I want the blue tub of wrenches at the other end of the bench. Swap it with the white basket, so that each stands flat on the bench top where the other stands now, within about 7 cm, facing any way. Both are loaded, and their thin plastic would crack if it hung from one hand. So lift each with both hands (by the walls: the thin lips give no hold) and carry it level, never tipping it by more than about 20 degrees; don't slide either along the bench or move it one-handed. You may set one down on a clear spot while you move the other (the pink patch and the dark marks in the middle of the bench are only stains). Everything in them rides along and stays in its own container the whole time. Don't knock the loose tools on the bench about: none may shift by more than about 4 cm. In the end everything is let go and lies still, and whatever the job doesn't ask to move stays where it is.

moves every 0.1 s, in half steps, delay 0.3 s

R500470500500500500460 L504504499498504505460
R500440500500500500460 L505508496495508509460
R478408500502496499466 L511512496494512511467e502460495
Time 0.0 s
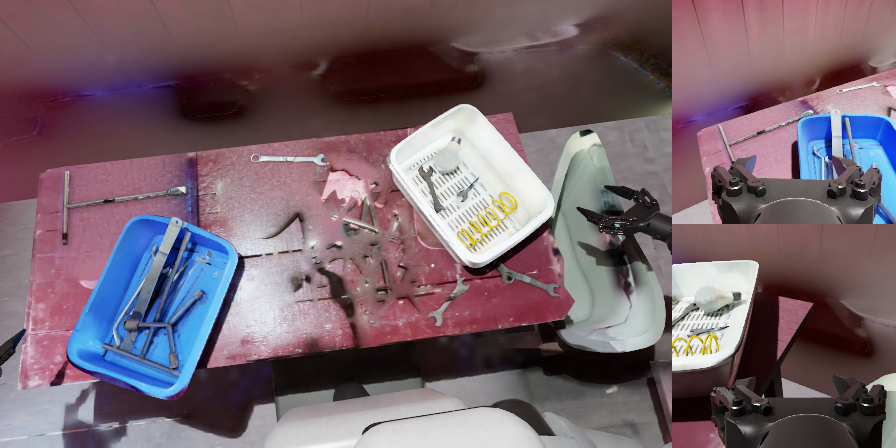C574 R642724330452560564582504558090e649695197 L364681261529557577594500465089e395671143

R456398498502492499485e515454505 L511514496492514514486e504452494
R408432495504484500495e510460492 L512520491490516517500
R371482488504480500500 L513520490490518519500
R351508481501478502500 L517522493493520520500
R353508481501478504500e499490487 L519522493492522523500
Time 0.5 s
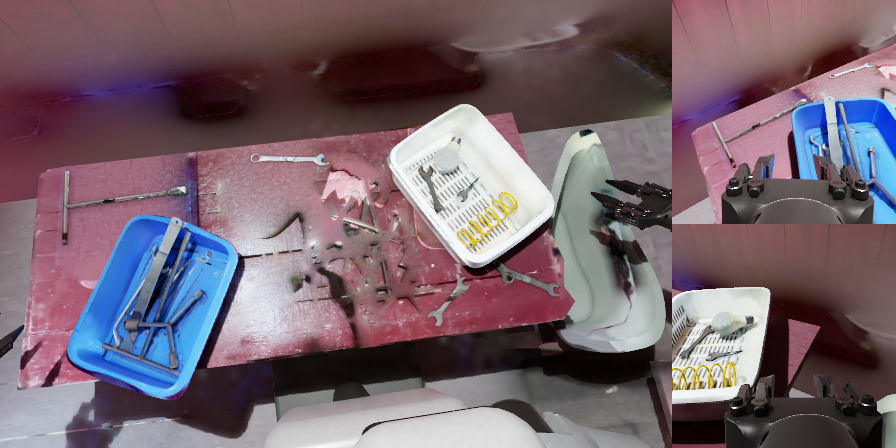C574 R634705330448558563579504562046e651691198 L366684260530565570589508456047e396666142

R353502482503478503500e504480494 L520524490492522523500
R354510478501480502500 L520522490492524523500
R350510479501480502500 L517524489493524520500
R348508480501480502500 L516522492493524520500
R346504481501480502500e515462537 L515526490493526520500
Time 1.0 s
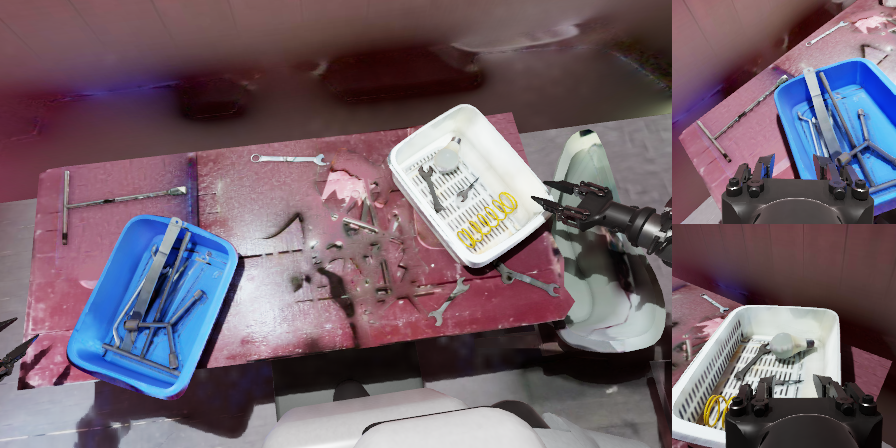C574 R601706327437555555568504573046e651688197 L369690257528574561578519441047e395663143

R346502481498480501500e517450549 L518524491493526520500
R349512478496480500500 L517524489495526519500
R347512476497480499500 L517524489495528519500
R347510476497480499500 L515524488494526517500
R344504475497480499500 L512524487494526517500
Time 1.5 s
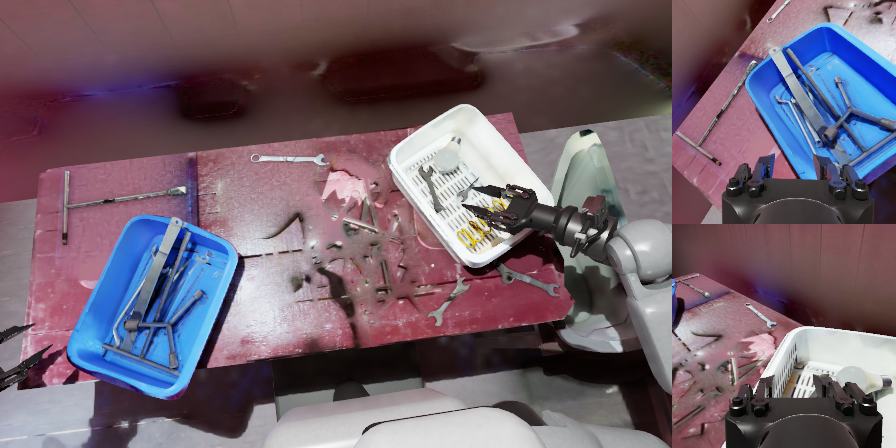C574 R562707323428553544555506583046e653681208 L373696254526583550556529423047e395662144

R347504478497482499500 L511522485496528517500
R346506475497482497500 L512522487496528517500
R346510475497482497500 L509522486495528515500
R343512473497482497500 L510522487495528515500
R345514471494484496500 L508522486495528515500
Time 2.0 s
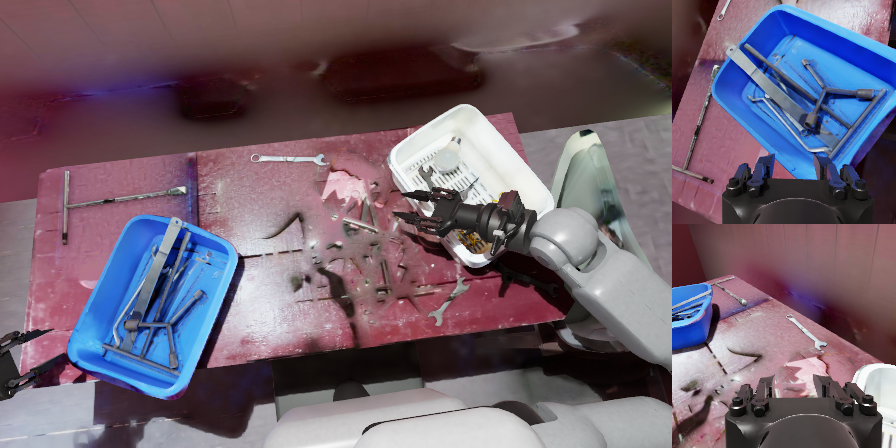C574 R526708319423554534545508589046e652669233 L376702251524588540531533411047e395659144

R347512472495484493500 L509520486495528515500
R346510475495484493500 L507520484494528513500
R344510475496486495500 L506520487494530513500
R344510475496486495500e363442616 L506518487494528513500
R345508473493486494500e353446601 L506516487495528515500
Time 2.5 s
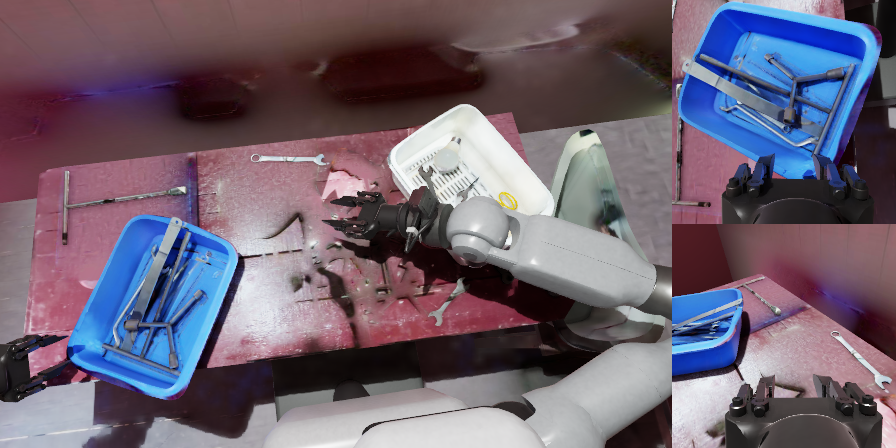C574 R493709316421556525537511592046e638655263 L378707249522592532505532405047e395657144

R349508478495488493500 L504516488494526513500
R347504478496490495500 L505516490496526512500
R353508476495490493500 L503512490495522510500
R359508476495490493500e352476539 L503510492497518508500
R387506480496492495500e380478522 L501510491497518508500
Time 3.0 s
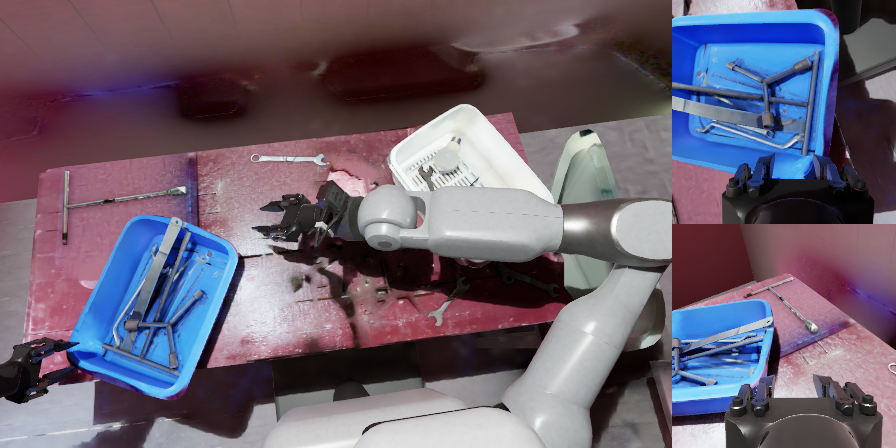C574 R457710312421560515530515594046e606644288 L379711246518596524478527406047e396654144

R414504484499494496500 L501510491497518508500
R454502492 L502508493498510505500
R483500494 L501504497
hold
hold
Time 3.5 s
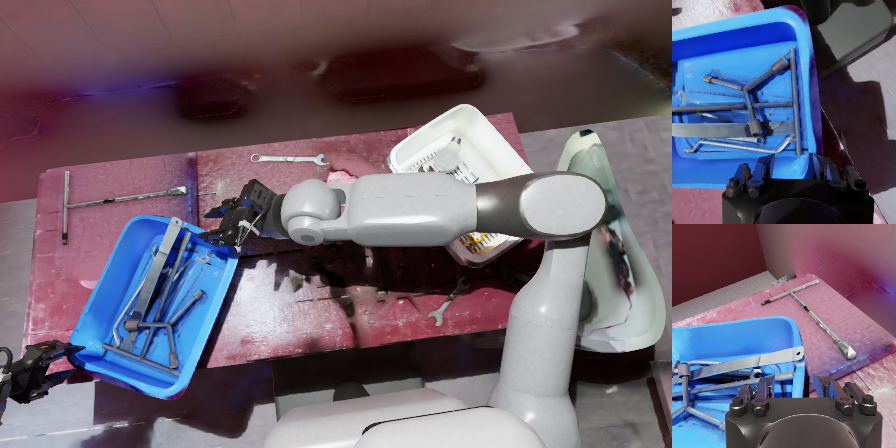C574 R430711308423563509525517595046e578640296 L380713244514597518461523411047e396653144

hold
R504520494497502499500 L505520491493498494500
R508540486 L508538482489498487500
R503562486 L508560486492498490500
R497572493 L504570494496498495500
R488566498 L509566501e490546502
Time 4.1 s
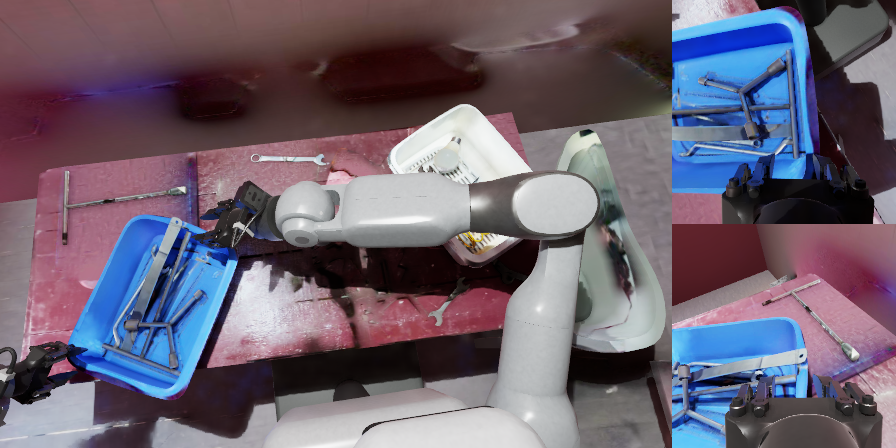C574 R430714307423564509526517595046e576642297 L381717242518597515462521410047e395654144

R482558498 L509558501e490554502
R483544500 L509544505
R487536499 L508534503
R493518498e493524505 L503518503
R497508497e500518504 L503506501e496512501
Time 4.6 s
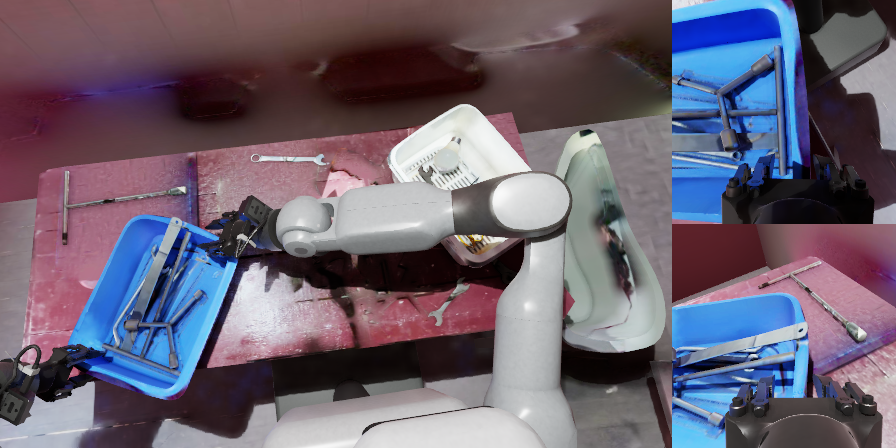C574 R428727307424564509526518595046e573648299 L381731242519597514463520409047e394659145

Le498512501
hold
hold
hold
hold
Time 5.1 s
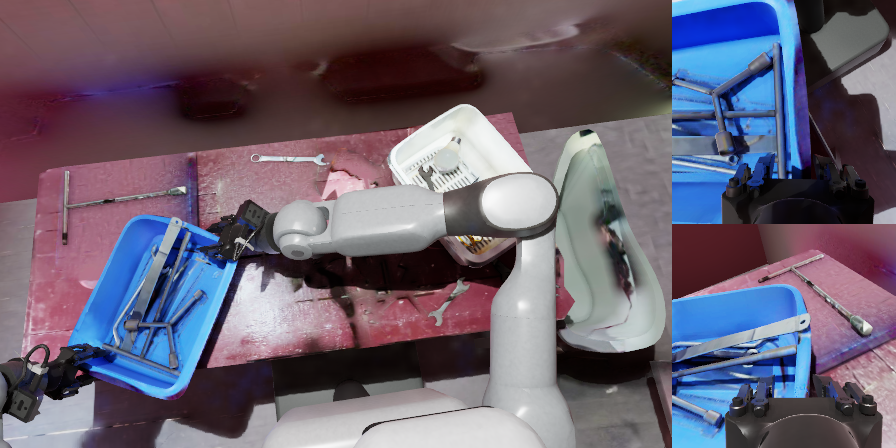C574 R426731306424564508525518595046e571652300 L382734242519597514463520409047e394662145

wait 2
R500500500499500498460 L500500500500500500460
R500502500499500498460 L500502500500500500460
R498500501500500500465 L500502500500500500465
R500502506502502499484 L497504497498500501484
R503504507502502499485e505518502 L497504497498500501484
R503504507500502500485e506520504 L497506497499500503484
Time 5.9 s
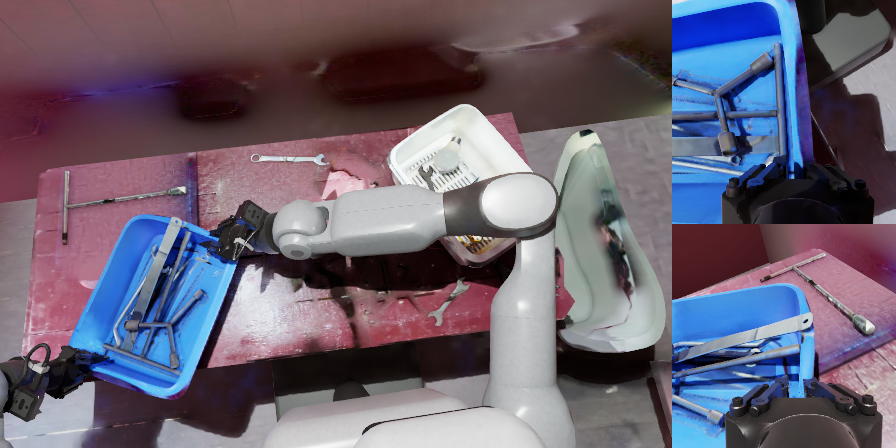C574 R426731305424564508525518595016e571652300 L382734243520597514463521409017e394662145

R502504506498500501485 L497504497
R502502506 L497504497
R502494506 L497496497
R504486505 L497488497
R504474505 L495474498
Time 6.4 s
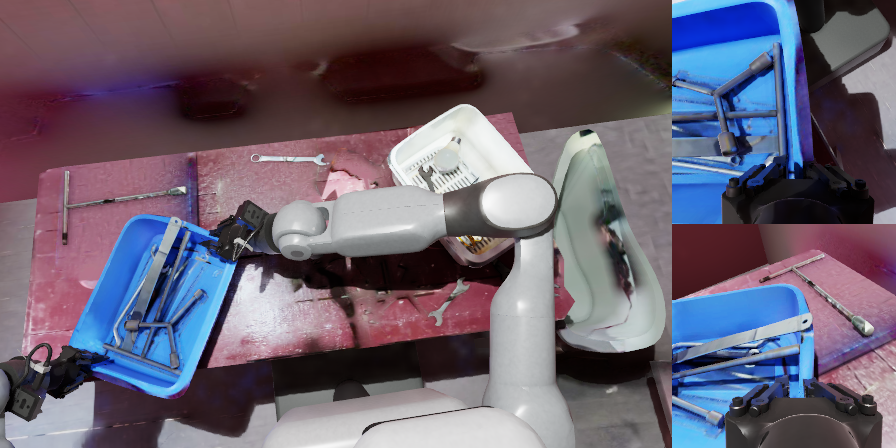C574 R426731306424564508525518595015e572654300 L382734243519597514463520409017e393662145

R501462508 L492462501
R501460508 L490462502
R501462508 L490464502
R502470506 L490472502
R502474506 L487476501
